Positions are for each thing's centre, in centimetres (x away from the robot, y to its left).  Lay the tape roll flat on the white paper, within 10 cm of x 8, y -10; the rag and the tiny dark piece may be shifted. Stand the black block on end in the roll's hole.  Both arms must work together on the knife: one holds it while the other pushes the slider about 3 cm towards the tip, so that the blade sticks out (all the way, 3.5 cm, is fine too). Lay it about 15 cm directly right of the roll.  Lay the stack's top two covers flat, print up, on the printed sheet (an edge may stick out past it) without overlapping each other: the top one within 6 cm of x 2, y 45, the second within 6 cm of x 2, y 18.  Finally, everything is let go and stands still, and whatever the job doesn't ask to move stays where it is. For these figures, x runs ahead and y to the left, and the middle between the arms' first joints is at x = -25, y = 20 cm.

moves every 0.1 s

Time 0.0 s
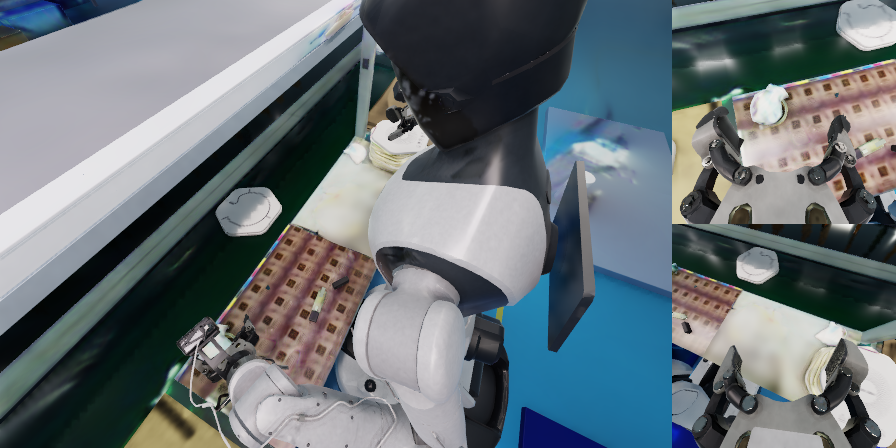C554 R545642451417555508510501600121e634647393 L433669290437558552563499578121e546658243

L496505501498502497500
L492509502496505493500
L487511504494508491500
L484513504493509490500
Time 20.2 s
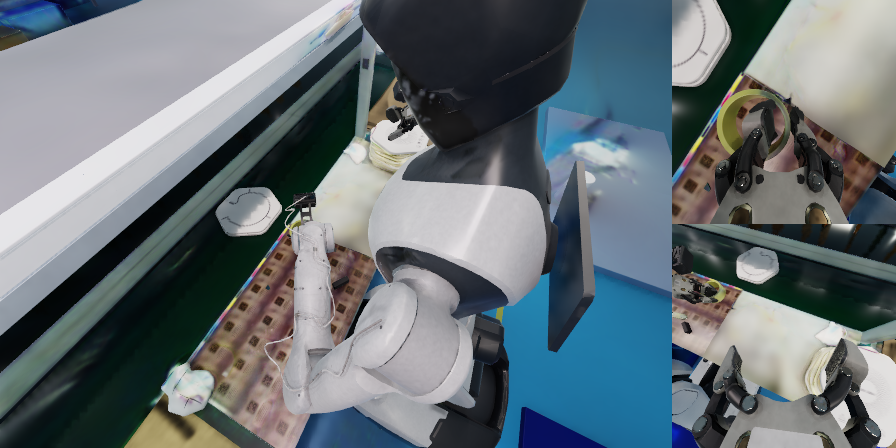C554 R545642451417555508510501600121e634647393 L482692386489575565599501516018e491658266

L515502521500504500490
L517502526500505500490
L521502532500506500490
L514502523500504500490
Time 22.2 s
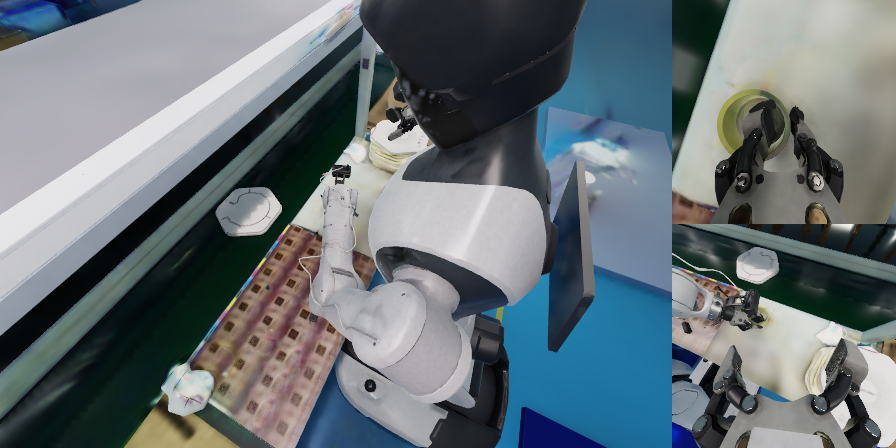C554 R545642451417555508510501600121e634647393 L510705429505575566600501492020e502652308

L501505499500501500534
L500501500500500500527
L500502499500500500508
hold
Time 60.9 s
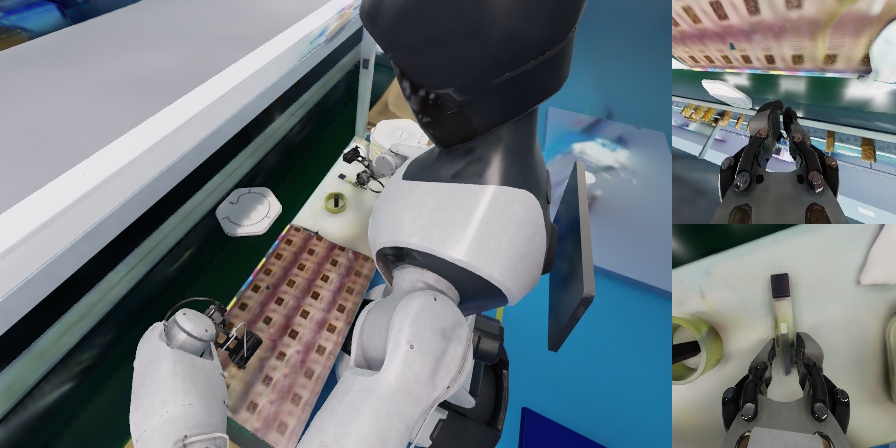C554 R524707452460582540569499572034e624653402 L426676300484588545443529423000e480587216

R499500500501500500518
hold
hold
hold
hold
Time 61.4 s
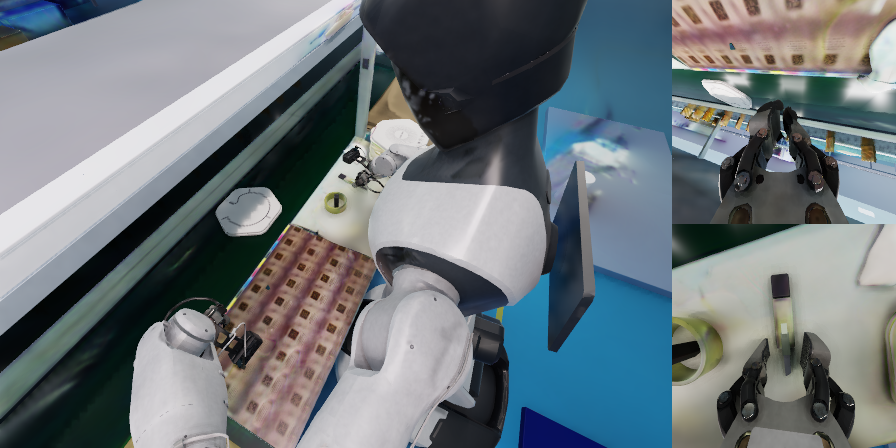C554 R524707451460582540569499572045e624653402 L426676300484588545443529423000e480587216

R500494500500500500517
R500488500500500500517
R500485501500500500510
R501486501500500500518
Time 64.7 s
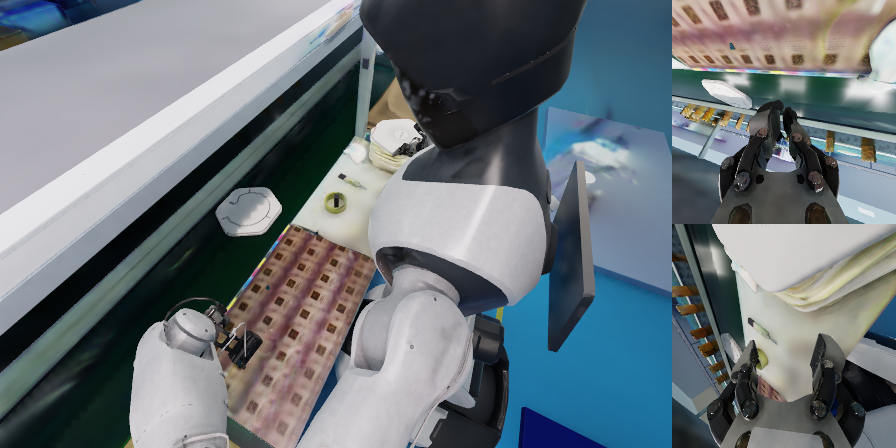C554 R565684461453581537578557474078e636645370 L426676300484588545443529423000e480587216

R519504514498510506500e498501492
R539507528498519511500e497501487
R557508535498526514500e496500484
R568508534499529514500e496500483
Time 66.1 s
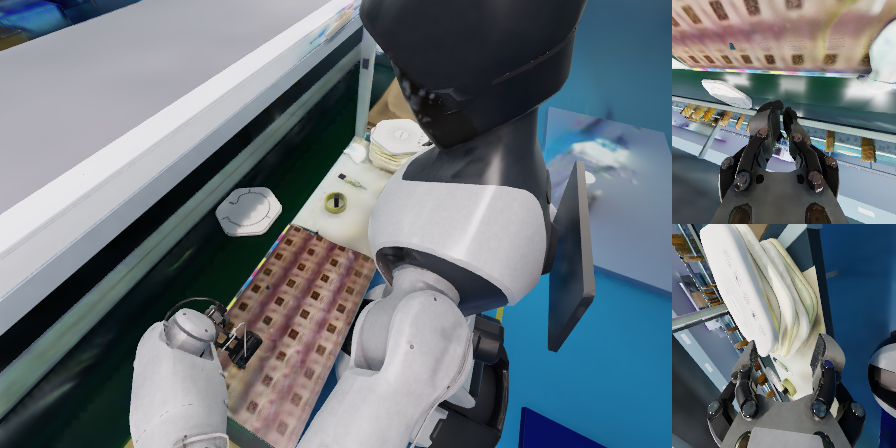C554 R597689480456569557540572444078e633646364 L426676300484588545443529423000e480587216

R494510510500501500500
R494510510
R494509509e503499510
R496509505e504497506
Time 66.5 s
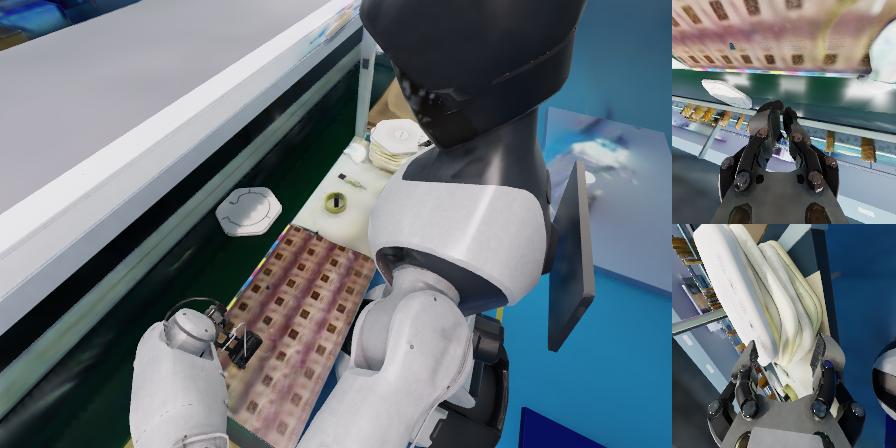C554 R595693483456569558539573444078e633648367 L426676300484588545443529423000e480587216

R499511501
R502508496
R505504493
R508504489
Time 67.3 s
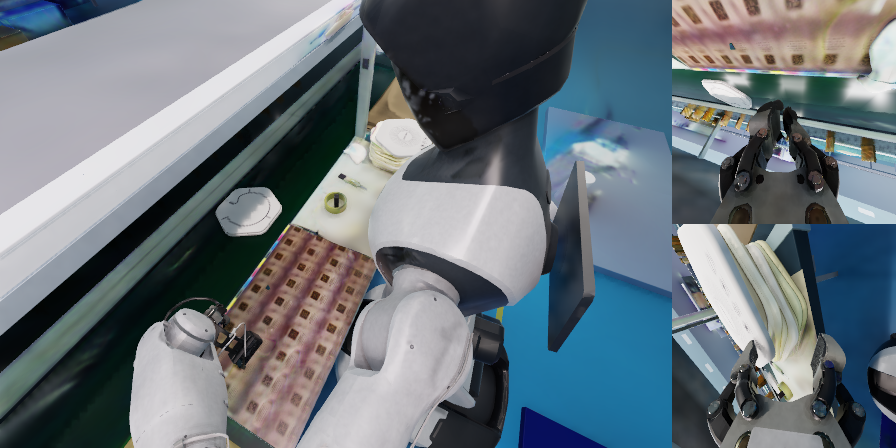C554 R598694478456568558539573444079e634645363 L426676300484588545443529423000e480587216

R506503493e505492495
R506502491e506490494
R505503493
R503498495501501501495
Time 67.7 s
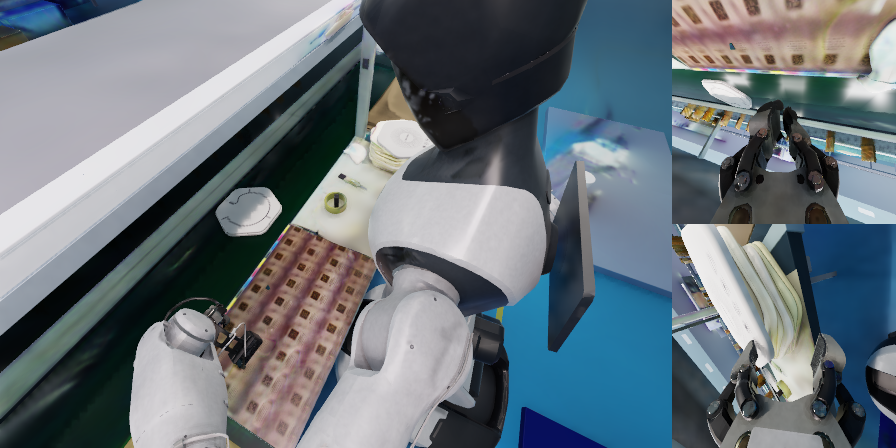C554 R600694476456568559539573444079e635643361 L426676300484588545443529423000e480587216

R502492497504501504495
R501492499509500508486
R498494503514500510489
R498497503514501512483
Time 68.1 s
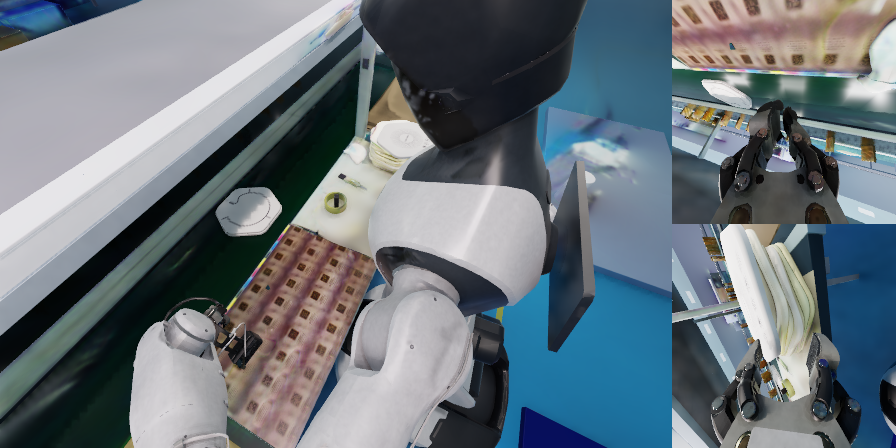C554 R600691477450555567532583455065e632645357 L426676300484588545443529423000e480587216

R496498502514501512488e488510493
R497498503514501512482e489510497
R497499502514500512488
R497498503515500512482
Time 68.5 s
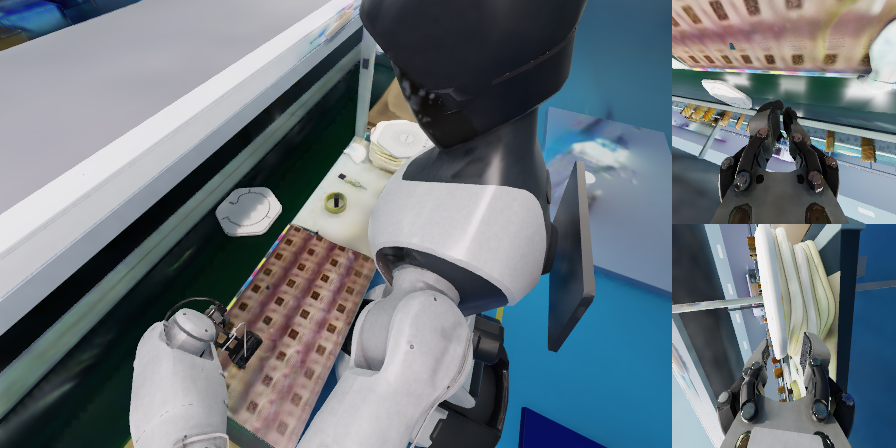C554 R599688478442526577515596479042e627650356 L426676300484588545443529423000e480587216

R497498503514501513488
R497498503512501512485
R497499503511501510491
R498500503506500505495
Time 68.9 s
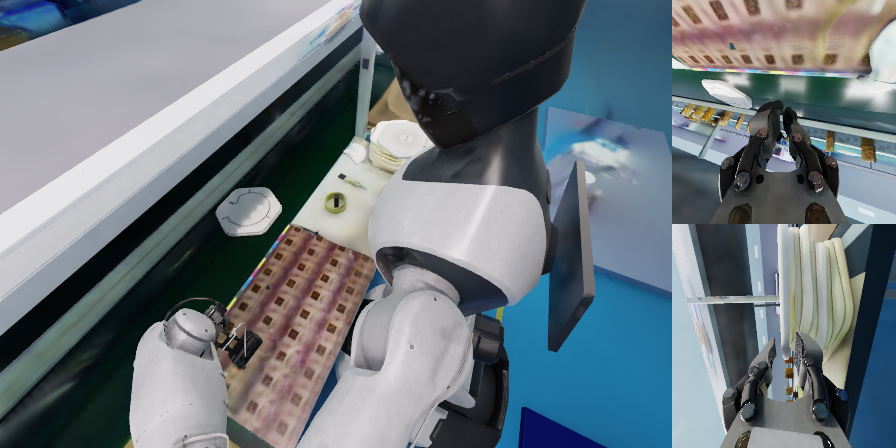C554 R598687478440505580501600495026e621656358 L426676300484588545443529423000e480587216

R499501502e502500504
hold
hold
hold
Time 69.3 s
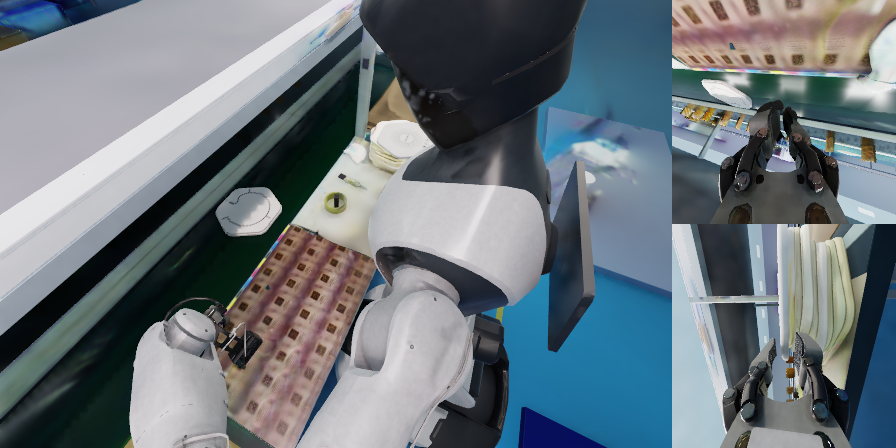C554 R598687478440503580500600496025e622656359 L426676300484588545443529423000e480587216

hold
R500500500500500500475
R500500500500500500475
R500500500500500500487
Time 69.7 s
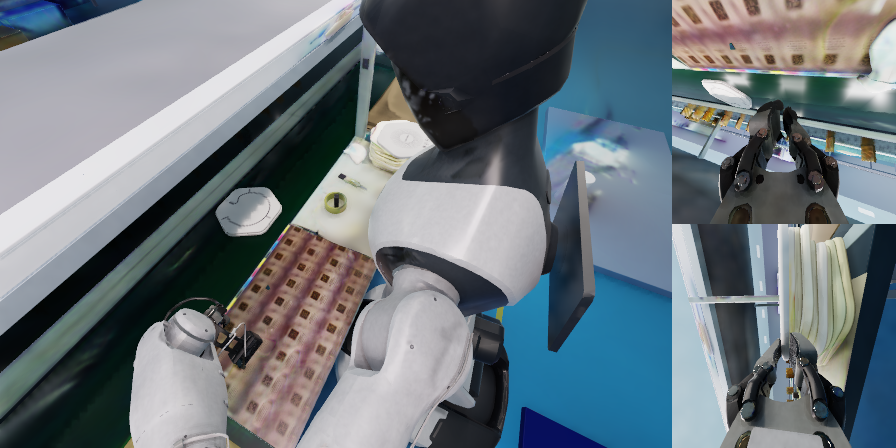C554 R598687478440503580500600496011e622656359 L426676300484588545443529423000e480587216

R500500500500500500490
R500500500500500500490
R500500500500500500490
R500494500
R500488500
R500484500
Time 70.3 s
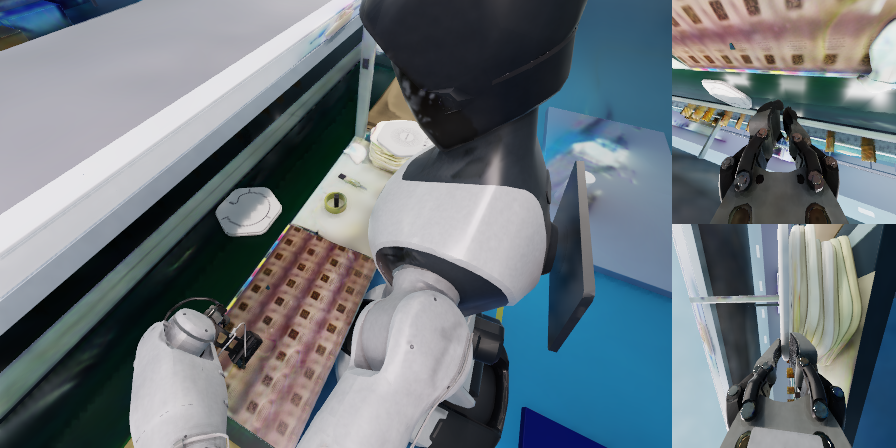C554 R598685479440503580500600496011e622655358 L426676300484588545443529423000e480587216

R501484500
R501484500
R501484500
R501490500
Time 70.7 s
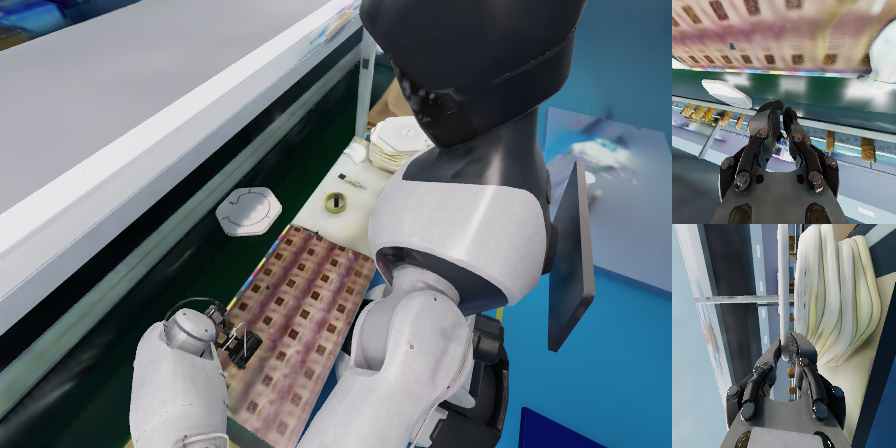C554 R598679479440503580500600496011e623653357 L426676300484588545443529423000e480587216

R501496500e505495499
Re504496499
hold
hold
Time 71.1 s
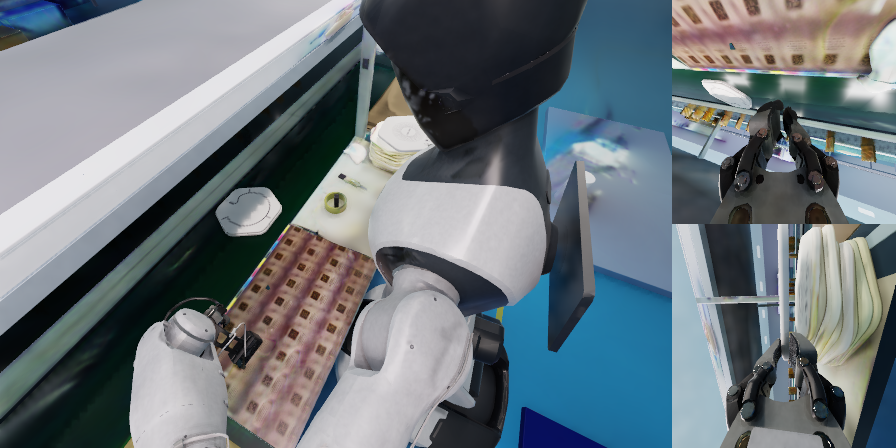C554 R598679479440503580500600496011e625652357 L426676300484588545443529423000e480587216

hold
R486496495501495500490e503498500
R453489478502481498490e512491502
R415484449503464496490e523481506
R395484413502451496490e531471509
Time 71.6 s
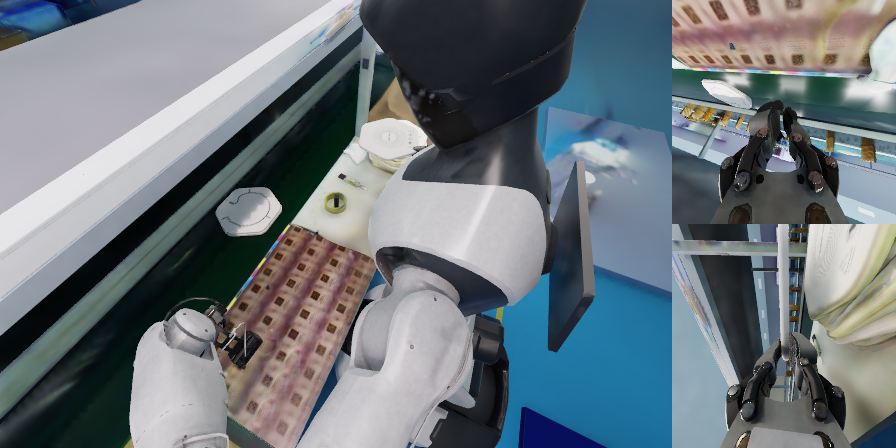C554 R575674464416503554504600500011e631647358 L426676300484588545443529423000e480587216

R399487379498444498490e534465511
R422487358495444500490e533462513
R452484358493449502490e528462513
R478483380492459503490e521468511
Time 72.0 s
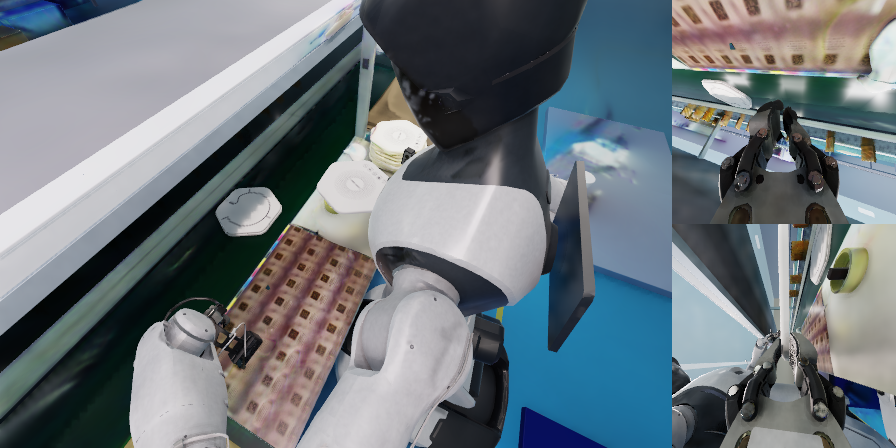C554 R547668412402503482504600498011e642634363 L426676300484588545443529423000e480587216

R493487425494475502490e512480507
R499494470497491501490e505491503
R500499493
hold
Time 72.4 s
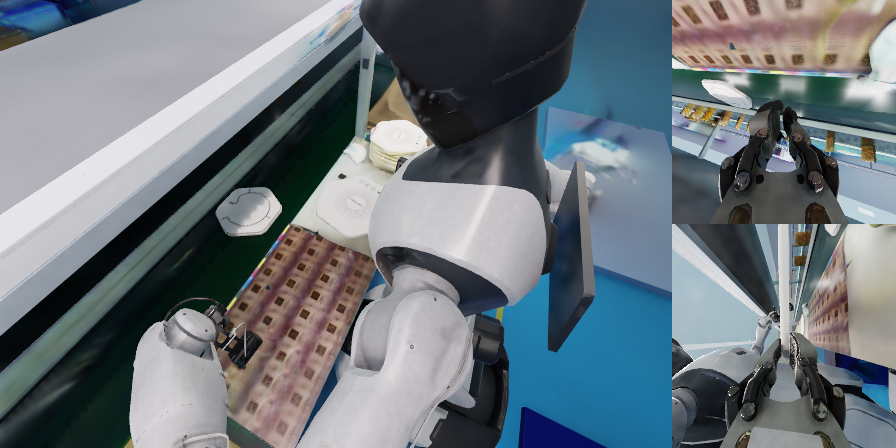C554 R546665399405501467503600494011e645630364 L426676300484588545443529423000e480587216

hold
hold
R498501499e499502501
R491506495497500500490e497507501
R481514490495499500490e493516503
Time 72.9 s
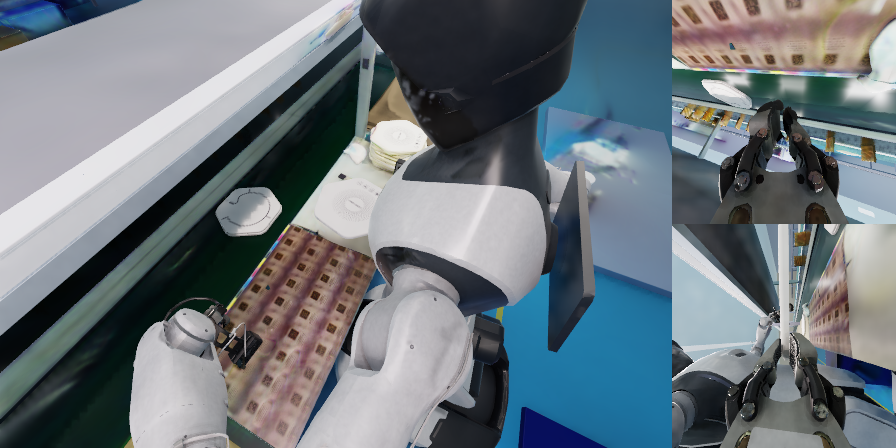C554 R544667397405500467503600492011e644632365 L426676300484588545443529423000e480587216

R471520483493498501490e488524504
R461523476492497501490e484529505
R453524467492496501490e480532506
R446523458492494501490e476535508
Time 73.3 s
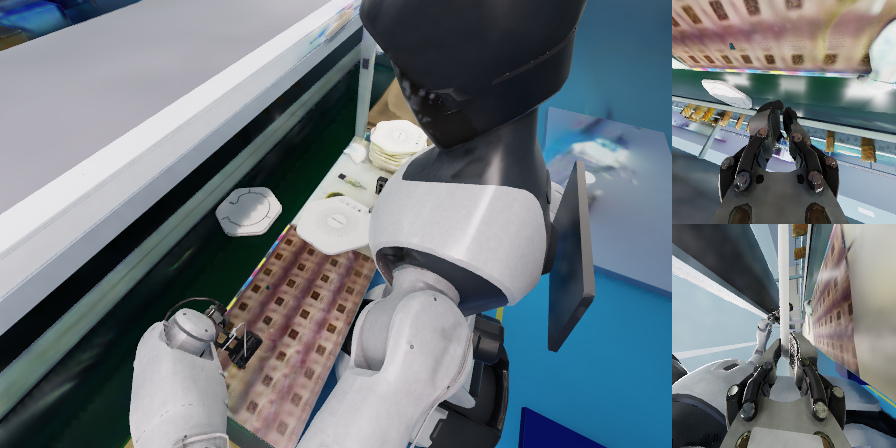C554 R528678387407497464504598482011e637643367 L426676300484588545443529423000e480587216

R442521448493491500490e472536510
R441518440496488500490e468536512
R442514433499486500490e465534513
R446510427501485500490e463532514
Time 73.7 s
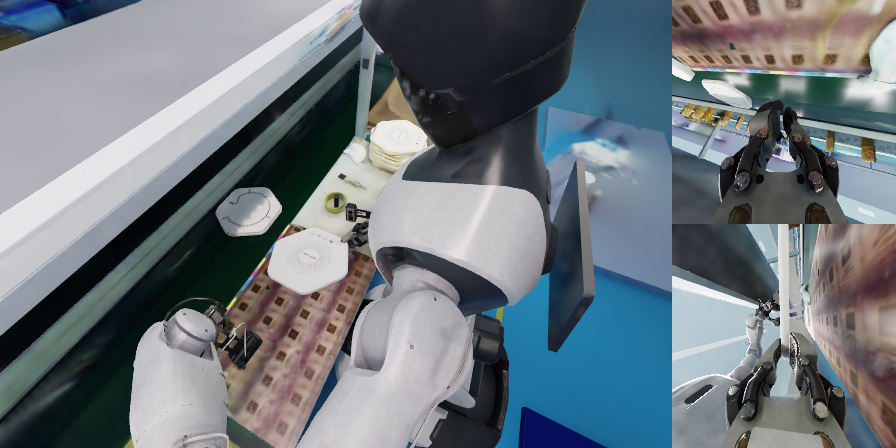C554 R505686362414497449510597479011e625656371 L426676300484588545443529423000e480587216

R453507425504484500490e462528515
R462506427507484501490e463524515
R471506432510485502490e464520515
R478506439511487502490e467516514
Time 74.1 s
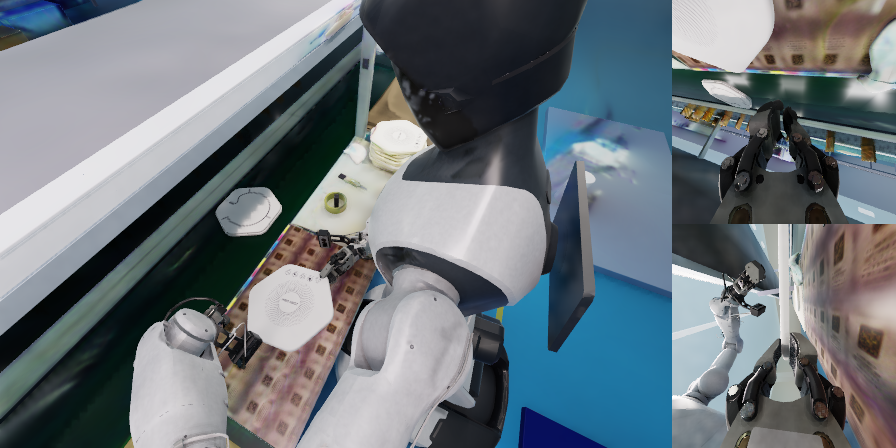C554 R491690337425503434513599490011e612665376 L426676300484588545443529423000e480587216

R485506448511488503490e471512512
R490505459510490503490e475509510
R494505471507493502490e482506508
R497502483504496502490e489503505
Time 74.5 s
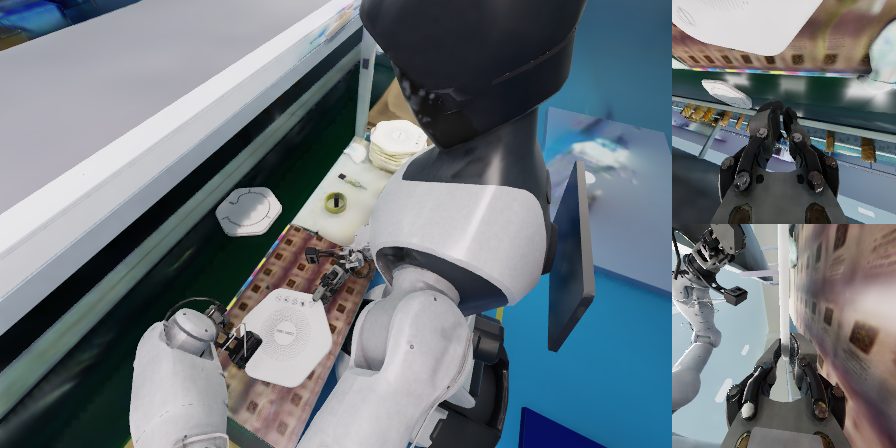C554 R487692319435511425510599506011e602669381 L426676300484588545443529423000e480587216

R499502493e495501502
hold
hold
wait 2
R499505500502500499490
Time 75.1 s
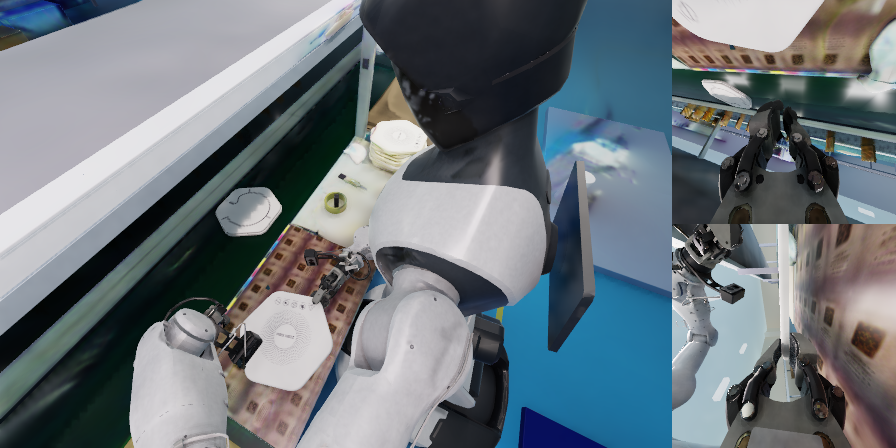C554 R486693318435512425509599507011e601669381 L426676300484588545443529423000e480587216

R499511500504500497490
R500514500505500495504
R500514500505500495500
R500509500504500497500
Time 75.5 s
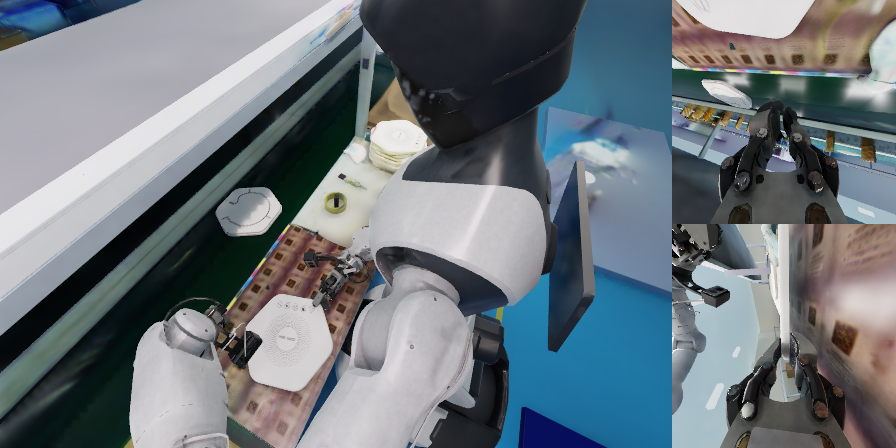C554 R486698318436521426515598514011e600669381 L426676300484588545443529423000e480587216

R499506499507500494516
R499506499512500490516
R499501499513500490519
R499499500513500490510
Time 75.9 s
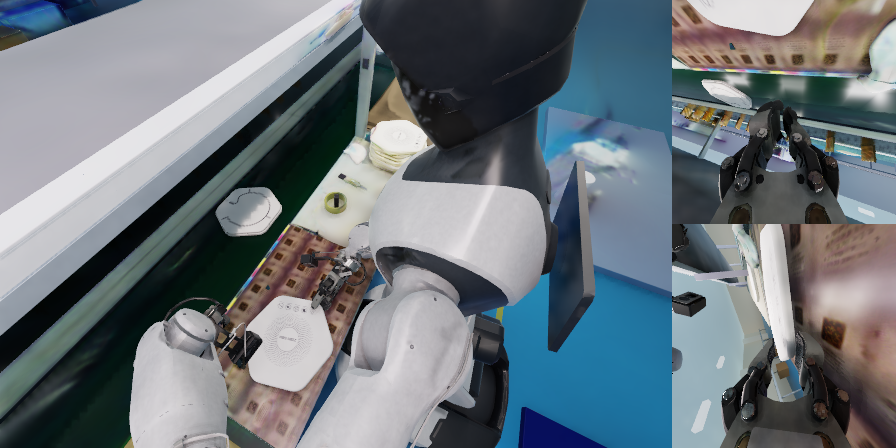C554 R486701318441542431530591530030e599670382 L426676300484588545443529423000e480587216

R500499500513500489509
R500498499513499490505
R500498499513499490506
R500499500513499490500
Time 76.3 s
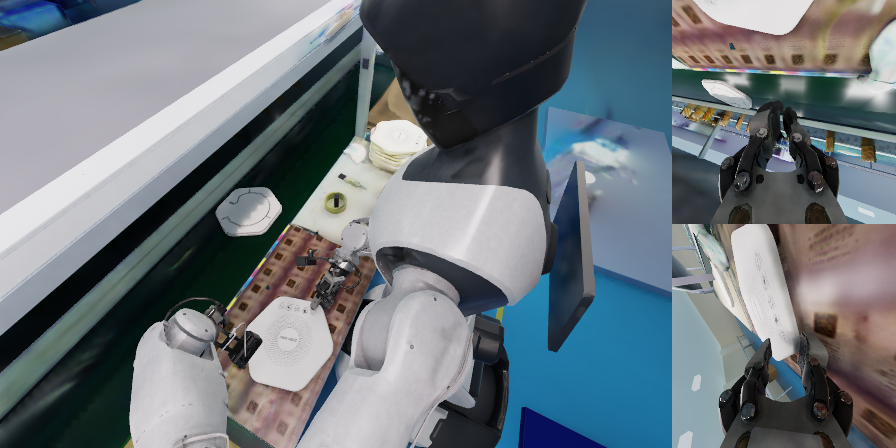C554 R487703318450565442545576547039e593671383 L426676300484588545443529423000e480587216

R503497503507499494500
R506496507503499498500
R509500511
R509501511502500499500e510499499
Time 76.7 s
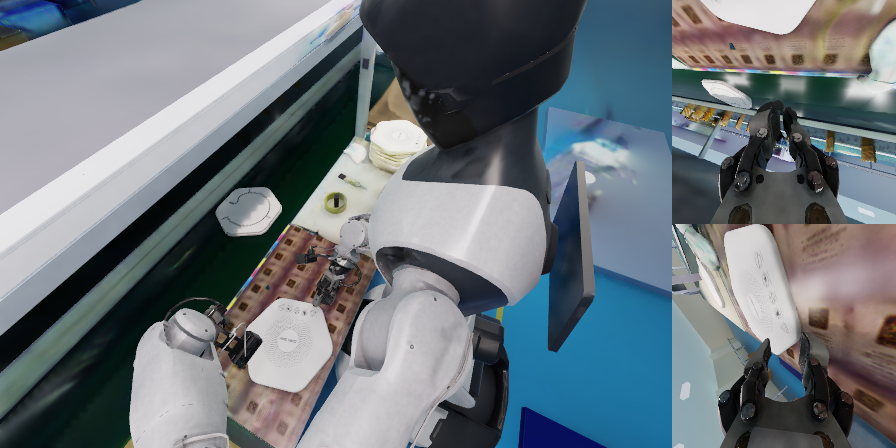C554 R489702321453570446546572552040e592671385 L426676300484588545443529423000e480587216

R507502507e509499494
R505495504497501501524
R505489504494501503524
R506488506494500504515
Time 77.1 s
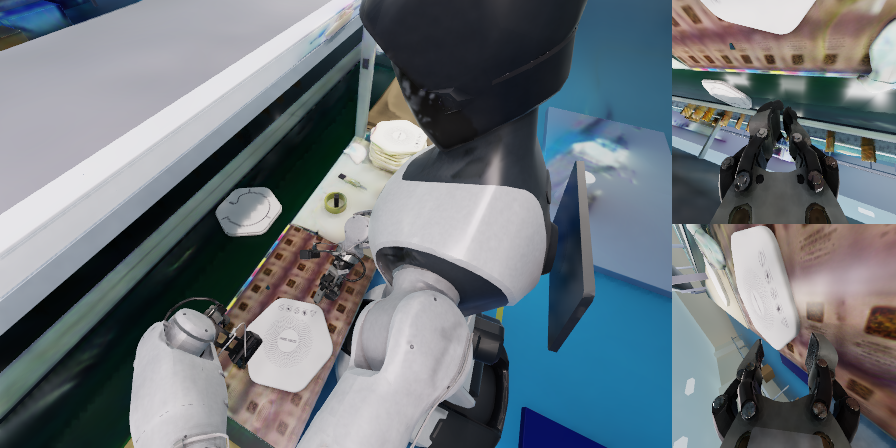C554 R491699323451565442544576548063e596670384 L426676300484588545443529423000e480587216

R506489507495500504500
R504493506497501502500
R503492504496501502514e512497495
R503488502494500504514e513497494
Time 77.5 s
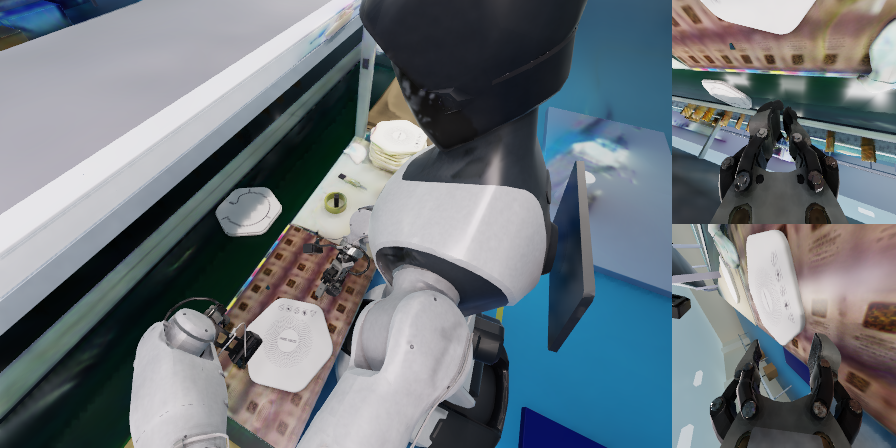C554 R492694325447559439540581543072e601669384 L426676300484588545443529423000e480587216

R503490502494500504509
R502496501
R502501501
hold
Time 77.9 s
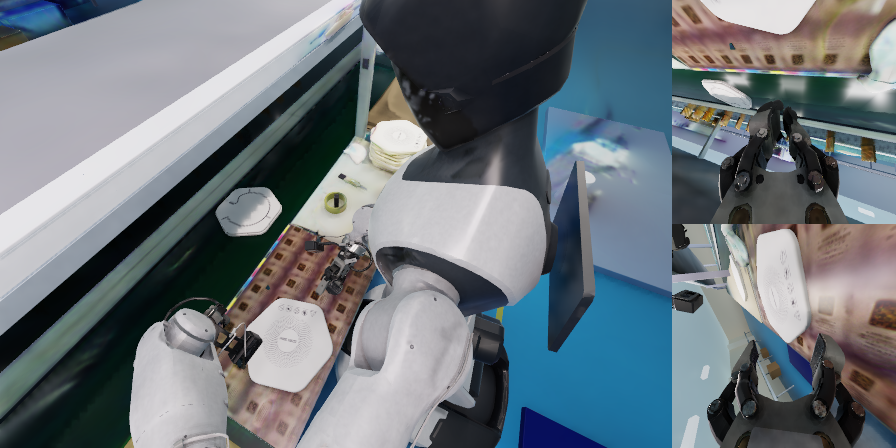C554 R492692325446555436537584540077e604668383 L426676300484588545443529423000e480587216

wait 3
R501500502499501499500e502500499
R501498506496503498500e506498497
R502497511492506498500e512496494
R503495518489509497500e519493490
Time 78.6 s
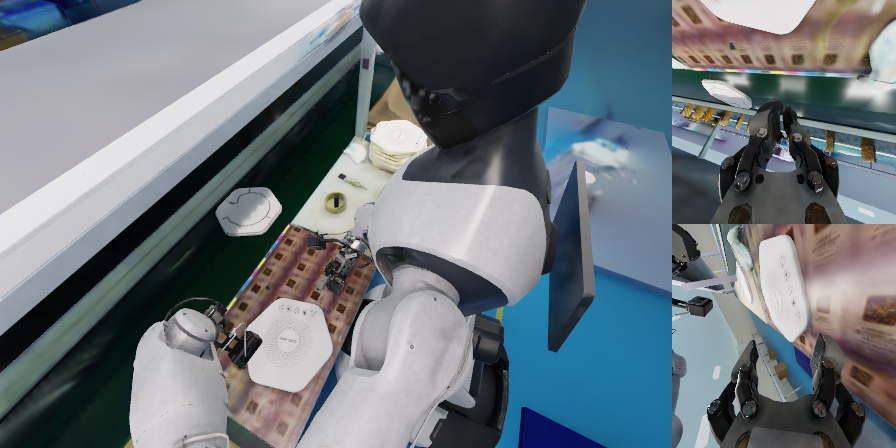C554 R493691327444552435540585533077e606667382 L426676300484588545443529423000e480587216

R505496527486513496500e525490487
R507495536484516497500e530486485
R512497546484519496500e534482483
R516498555484521496500e535477482
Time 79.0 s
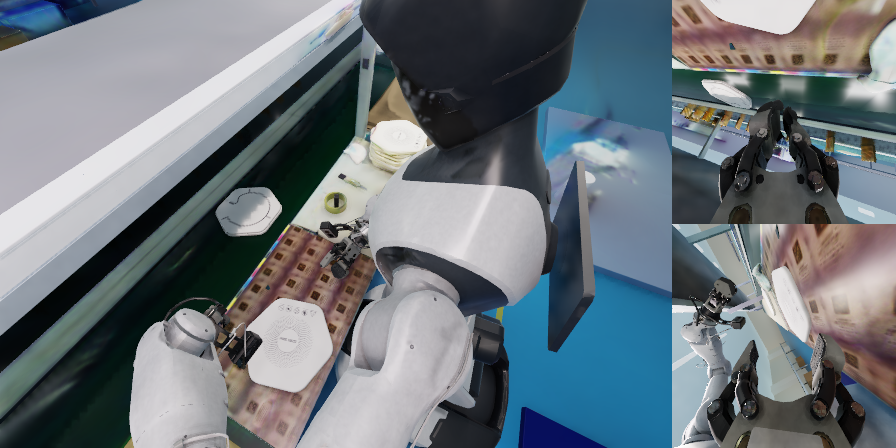C554 R496688344430538439548588500077e619661376 L426676300484588545443529423000e480587216

R521499564485523497500e536473482
R528500572488525497500e537469482
R536500577491526497500e536464483
R543497579493526497500e534461484
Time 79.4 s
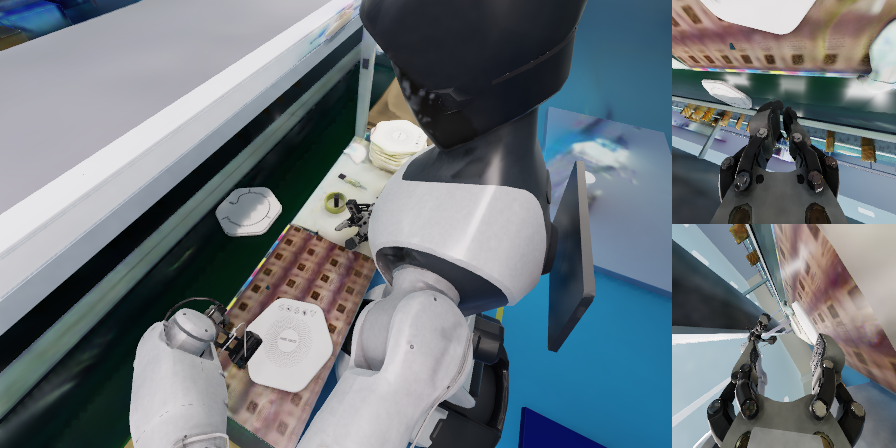C554 R508686374413530462543584468077e633648369 L426676300484588545443529423000e480587216

R548495580496526497500e531459486
R551491577499524498500e527458488
R552487571501522498500e523458490
R550483564502519498500e519459491
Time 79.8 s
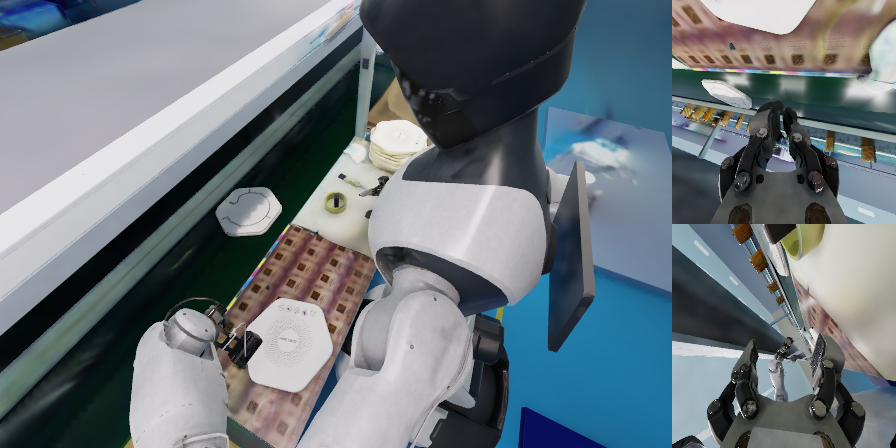C554 R525681401405530489532583454077e643634365 L426676300484588545443529423000e480587216

R546481556503516498500e515462493
R539480547504514498500e512466495
R531482536504511498500e509471496
R523486525504507498500e506479497
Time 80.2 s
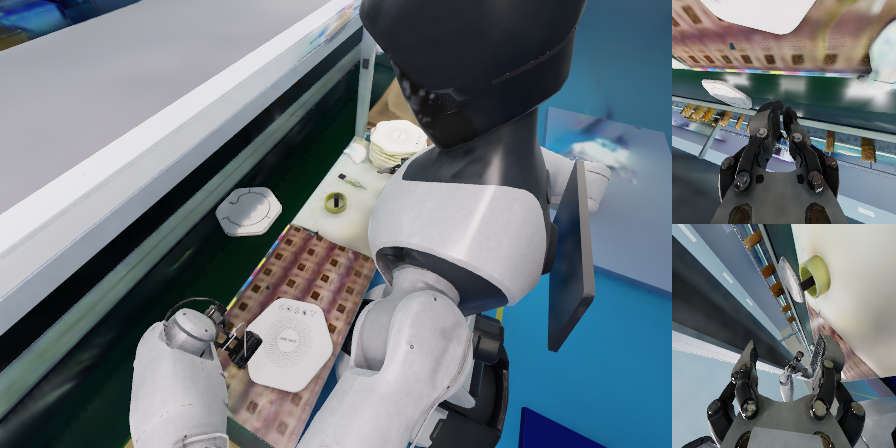C554 R541672422406531511523585452077e648620363 L426676300484588545443529423000e480587216

R514492514502504498500e503487498
R506497506e501495499
R502499501
hold
